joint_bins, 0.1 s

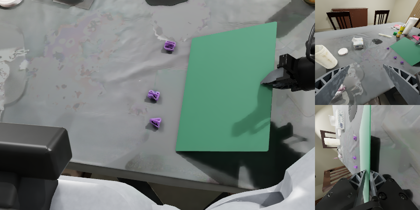R joints 19 -44 -86 -82 135 28 52, 359 -238 91, 3 76 -65, -2 -65 -76, 7. L joints -1 56 5 -129 -62 25 -45, 247 397 296, 74 -31 -59, -38 -92 1, 83. Camera 14 -180 858, 33 21 -92, 13 -98 -17

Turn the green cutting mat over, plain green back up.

123 128 130 132 128 127 130 0 128 128 128 128 128 128 128 255
